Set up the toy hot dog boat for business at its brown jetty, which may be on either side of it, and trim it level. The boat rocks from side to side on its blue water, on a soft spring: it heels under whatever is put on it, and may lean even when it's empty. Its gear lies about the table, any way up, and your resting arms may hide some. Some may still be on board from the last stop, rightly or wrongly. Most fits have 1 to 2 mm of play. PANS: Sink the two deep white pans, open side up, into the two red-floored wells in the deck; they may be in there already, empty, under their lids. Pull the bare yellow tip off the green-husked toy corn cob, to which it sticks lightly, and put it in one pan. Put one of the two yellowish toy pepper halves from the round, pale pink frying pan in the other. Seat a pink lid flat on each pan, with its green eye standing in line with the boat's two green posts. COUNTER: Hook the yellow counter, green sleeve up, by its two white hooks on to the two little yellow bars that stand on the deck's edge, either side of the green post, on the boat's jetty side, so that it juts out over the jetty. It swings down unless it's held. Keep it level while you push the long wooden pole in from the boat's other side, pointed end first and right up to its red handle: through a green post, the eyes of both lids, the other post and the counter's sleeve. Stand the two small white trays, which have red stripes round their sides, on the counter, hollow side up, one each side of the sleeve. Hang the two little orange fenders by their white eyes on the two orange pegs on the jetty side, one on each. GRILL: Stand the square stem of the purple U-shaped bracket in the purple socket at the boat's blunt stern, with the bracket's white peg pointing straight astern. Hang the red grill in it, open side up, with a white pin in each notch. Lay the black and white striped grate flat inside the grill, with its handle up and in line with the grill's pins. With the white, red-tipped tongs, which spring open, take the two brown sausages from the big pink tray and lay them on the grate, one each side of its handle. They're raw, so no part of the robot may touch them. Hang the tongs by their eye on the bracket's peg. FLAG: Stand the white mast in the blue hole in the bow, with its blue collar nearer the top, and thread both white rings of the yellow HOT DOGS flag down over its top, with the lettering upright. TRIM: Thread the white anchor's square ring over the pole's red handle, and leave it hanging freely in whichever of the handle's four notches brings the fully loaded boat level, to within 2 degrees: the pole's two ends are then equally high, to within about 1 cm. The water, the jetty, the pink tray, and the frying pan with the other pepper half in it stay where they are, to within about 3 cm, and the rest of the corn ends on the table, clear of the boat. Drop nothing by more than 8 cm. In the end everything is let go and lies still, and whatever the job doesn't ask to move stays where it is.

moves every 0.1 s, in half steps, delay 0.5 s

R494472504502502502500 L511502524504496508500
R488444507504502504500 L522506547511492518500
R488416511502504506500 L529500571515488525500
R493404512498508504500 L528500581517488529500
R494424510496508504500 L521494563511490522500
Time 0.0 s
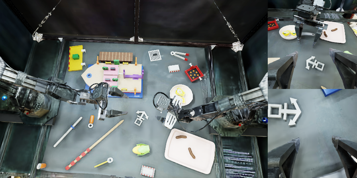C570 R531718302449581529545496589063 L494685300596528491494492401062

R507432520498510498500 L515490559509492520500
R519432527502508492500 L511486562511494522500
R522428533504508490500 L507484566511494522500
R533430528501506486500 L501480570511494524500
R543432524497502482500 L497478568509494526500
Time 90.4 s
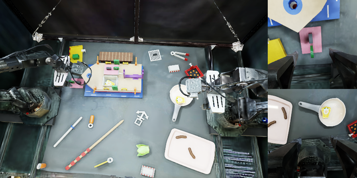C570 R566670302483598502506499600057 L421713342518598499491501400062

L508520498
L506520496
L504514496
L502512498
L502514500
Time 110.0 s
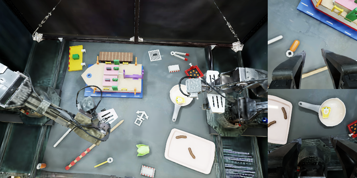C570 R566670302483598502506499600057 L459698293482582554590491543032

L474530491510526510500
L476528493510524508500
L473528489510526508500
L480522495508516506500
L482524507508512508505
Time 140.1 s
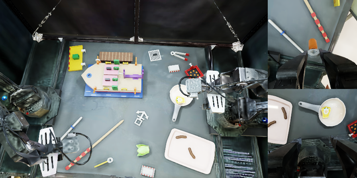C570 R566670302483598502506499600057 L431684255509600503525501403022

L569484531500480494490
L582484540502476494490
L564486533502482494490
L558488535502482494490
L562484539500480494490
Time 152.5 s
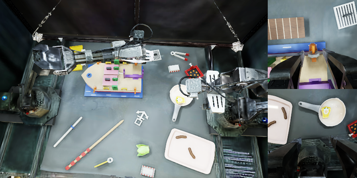C570 R566670302483598502506499600057 L503705367501592538600501497036

L507440474
L505470486
L504490496
L504496498
L506496500
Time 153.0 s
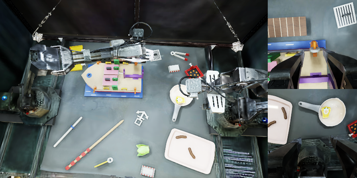C570 R566670302483598502506499600057 L502698364500592538600501498036

L504496502
hold
hold
hold
hold
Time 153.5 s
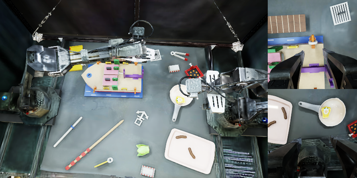C570 R566670302483598502506499600057 L503693362500592538600501497036

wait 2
R473496485496488502500 L487492485498508504500
R447490472492478506500 L472482467494518508500
R449488474492480506500 L475480469496516506500
R445486471490480508500 L472472461496520506500
R434486465488478511500 L464468454494524506500
R430486463487476513500 L462464454494526506500
R428488461487476513500 L462466452494526506500
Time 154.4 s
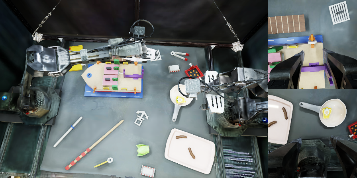C570 R564670301483599501503500600057 L502692361501593537600502494036

R422486460487476515500 L458470452492526506500
R420488456487476515500 L456470452492528506500
R446488468490484510500 L470480467496518504500
R446488468489484513494 L468486467496516504500
R436490463489480515494 L460486464494522506500
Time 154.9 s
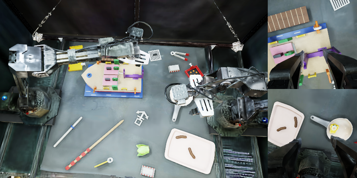C570 R551670295479597490487508599057 L496685353503594534597505476036

R424488457487478517500 L454480456494526506500
R446488466491484512500 L468488467496518504500
R446488466491486514500 L466492468496518504500
R436488461489484517500 L458494466494522506500
R424490455487482519500 L452486460494526506500
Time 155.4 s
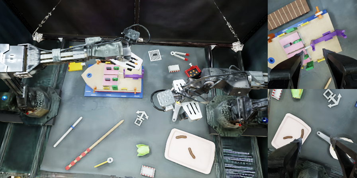C570 R537669288474594478472515595053 L488678345506595530591507460036

R446488466491488514500 L467494470496518506500
R446490466491488514500 L465498470496520506500
R436490461489486519500 L456500466494524506500
R424490455487484521500 L448496462494526506500
R446488466491488514500 L465502472496518506500
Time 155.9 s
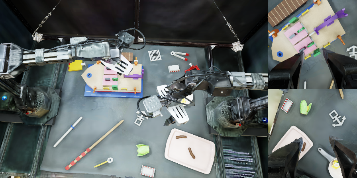C570 R524670282470590468460519590052 L480673338508596525583507444036

R446490466491490514494 L465504472496518506500
R436490463491488518494 L456506468496522506500
R426494457489486523500 L448504464496526506500
R448488466491490516500 L465508472496518506500
R448490466491492516500 L465510474496520506500
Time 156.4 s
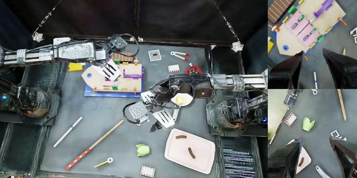C570 R510672276466584458450521584052 L472669332511597521572507431036

R438492463491492520500 L457512472494524506500
R426496457491490522500 L448510468494526506500
R448490466493492516500 L463514476496518506500
R448490468493494516500 L463516474496518506500
R440496467491494520500 L457518472496524508500
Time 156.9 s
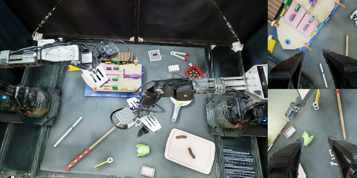C570 R498675271462578451442521579046 L464667327513598518559507420036

R428502461491494522500 L449518470496528508500
R451492470493496518500 L465518478496518506500
R451490470493496518495 L465518478496518506500
R440498469493496520495 L459524474496522508500
R432504465493496522500 L451524470496528508500
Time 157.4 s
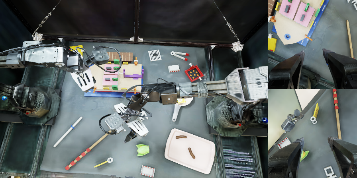C570 R485680266457572446436518575046 L455666322515598513545505411036

R453494470495498516500 L465522478496518508500
R455494472495500516500 L465524482496518506500
R445502471495498520500 L459528480496522506500
R436510469495498522500 L451530474496528506500
R455496474495500516500 L467526478496520508500
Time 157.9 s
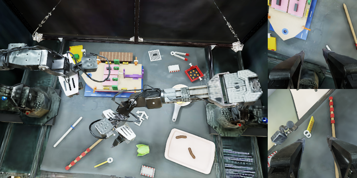C570 R472686261451565442432514572042 L446666317516598509528504404036

R457496476497502516495 L467528479496520508500
R451506474497502518495 L461532480496522508500
R443516473497502520500 L455534476496526508500
R459498476497500516500 L467530481496518508500
R461500484497502516500 L483524489498510508500
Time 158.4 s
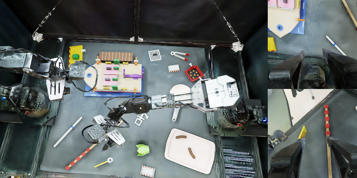C570 R460695258446559440431509572042 L437667313518598504511502401036

R459506490499504516500 L496520494498502510500
R458514494499506514500 L500520494498502510500
R463500490499506514500 L500520496498500510500
R473492487497502512500 L502518496498500508500
R483486485496500510500 L502512496
